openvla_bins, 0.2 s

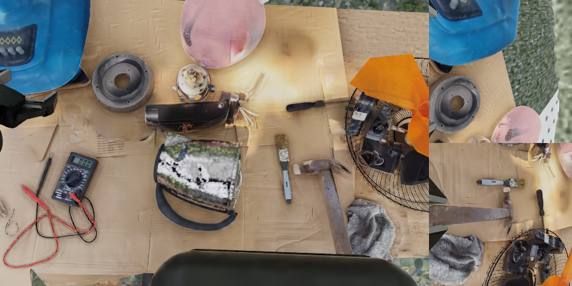R 265 240 779, 3 -45 89, 100 3 -2, 26. L -375 -129 827, 34 -57 75, 90 42 -10, 107. Camera 971, 0 -23 -97

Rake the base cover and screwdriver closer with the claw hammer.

127 146 154 113 128 128 0 128 128 128 128 128 128 255
